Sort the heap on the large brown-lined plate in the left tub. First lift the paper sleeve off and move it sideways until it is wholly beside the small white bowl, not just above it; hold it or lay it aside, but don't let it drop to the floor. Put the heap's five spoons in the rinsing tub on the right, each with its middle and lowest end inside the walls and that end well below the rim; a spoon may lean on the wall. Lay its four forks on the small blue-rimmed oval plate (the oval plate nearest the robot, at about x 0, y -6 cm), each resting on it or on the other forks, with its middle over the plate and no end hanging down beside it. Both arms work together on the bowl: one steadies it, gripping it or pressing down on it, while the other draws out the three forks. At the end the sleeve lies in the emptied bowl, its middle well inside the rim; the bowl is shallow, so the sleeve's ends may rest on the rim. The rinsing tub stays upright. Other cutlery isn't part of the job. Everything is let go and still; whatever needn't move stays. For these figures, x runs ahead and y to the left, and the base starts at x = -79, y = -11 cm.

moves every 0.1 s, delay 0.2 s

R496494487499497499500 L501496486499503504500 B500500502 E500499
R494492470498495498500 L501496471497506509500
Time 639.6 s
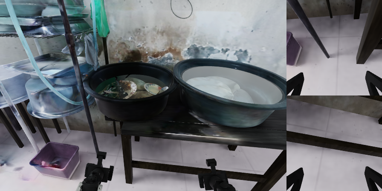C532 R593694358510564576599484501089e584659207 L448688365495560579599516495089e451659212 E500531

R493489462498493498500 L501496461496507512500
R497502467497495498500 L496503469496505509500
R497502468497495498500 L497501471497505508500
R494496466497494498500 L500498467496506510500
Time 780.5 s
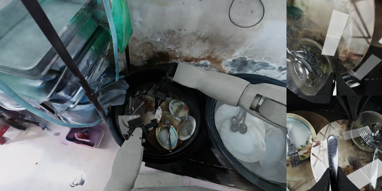C560 R524674329466571438409492541012e613602288 L495687305492592538531539413004e470647181 E497560

R536500488502487503500e523483499
R523499493501493501500e516481503
R518499487501496500500
R511494481502496502500
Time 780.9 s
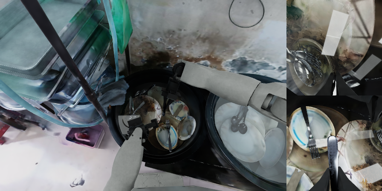C560 R536675325473571435405489528012e620598287 L495687305492592538531539413004e470647181 E497560

R512498469501493502500
R509502466501494501500
R504505463500496501500
R499505460500496501500
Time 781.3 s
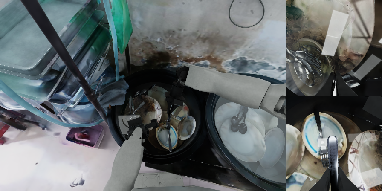C560 R539673319475572436403486522012e626595285 L495687305492592538531539413004e470647181 E497560

R498502473
R497500475500498501500
R497501471500497501500
R498502466500497500500
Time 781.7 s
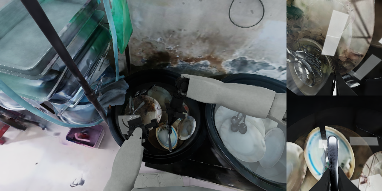C560 R539676305479573435402485515012e631597280 L495687305492592538531539413004e470647181 E497560

R498501475500498500500
R499506480
R500509485500499500500
R500509488
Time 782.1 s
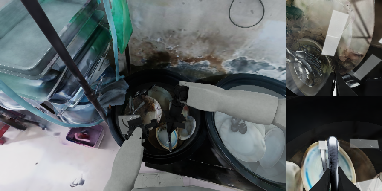C560 R537677294480573434402484512012e634599276 L495687305492592538531539413004e470647181 E497560

R499507490
R499505492500499501500
R499503494e499507493
R499503494e499507493
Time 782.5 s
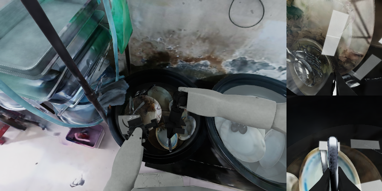C560 R537681290481573434402485512012e634601274 L495687305492592538531539413004e470647181 E497560

R499504492
R499503494
R499501496
R499499498
